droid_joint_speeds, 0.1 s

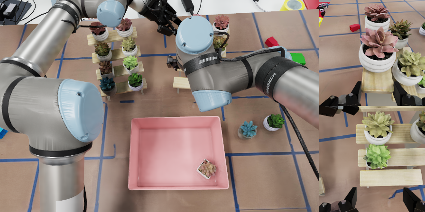R joints 108 -74 105 -141 -100 26, 582 -98 186, 36 -6 -93, -18 -98 -1, 74. L joints -99 -146 -45 -79 40 91, 778 -81 178, -12 -76 -64, -99 15 0, 51. Camera 165 -18 802, 41 3 -91, -1 -100 -4

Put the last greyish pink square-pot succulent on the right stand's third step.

[0.06, -0.07, 0.10, 0.13, -0.04, 0.56, 0.15, 0.00, 0.00, 0.00, 0.00, 0.00, 0.00, 0.87]
